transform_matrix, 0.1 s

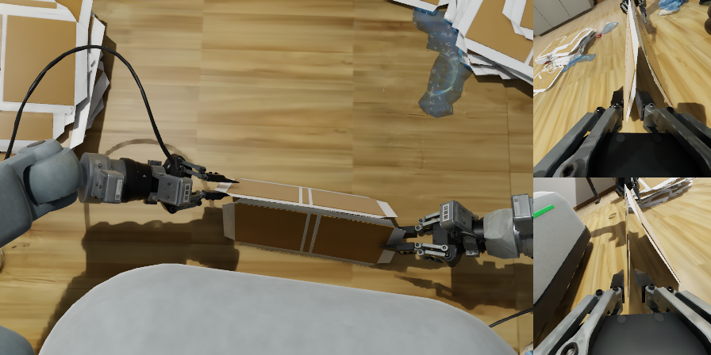R 241 -168 107, -14 88 -45, 96 0 -30, 18. L 292 96 123, 16 -86 -48, -95 0 -30, 17. Camera 101 11 1200, 20 3 -98, 14 -99 0
right matrix: 0.258 0.955 -0.143 0.241 0.472 0.005 0.882 -0.168 0.843 -0.295 -0.450 0.107; gripper: 0.018
left matrix: -0.260 -0.953 0.155 0.292 -0.505 -0.003 -0.863 0.096 0.823 -0.302 -0.481 0.123; gripper: 0.017

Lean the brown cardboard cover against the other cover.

right matrix: 0.258 0.955 -0.144 0.243 0.471 0.006 0.882 -0.183 0.844 -0.295 -0.448 0.113; gripper: 0.024
left matrix: -0.259 -0.953 0.156 0.290 -0.506 -0.003 -0.862 0.112 0.822 -0.302 -0.482 0.129; gripper: 0.024
